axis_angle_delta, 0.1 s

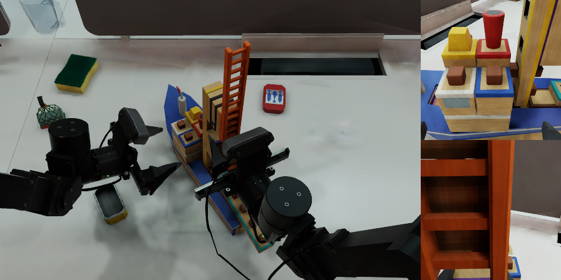R 382 -15 171, 87 49 1, 49 -87 -1, 31. L 410 89 97, 47 -84 -26, -87 -49 0, 88. Camera -3 -8 719, 57 2 -82, 3 -100 0

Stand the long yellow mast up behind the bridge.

right position: 0.3 0.2 -0.1; rotation: -0.98 0.17 0.03 0.5; gripper: 0.0
left position: 0.0 0.0 0.0; rotation: -0.35 0.75 -0.56 0.1; gripper: 8.9
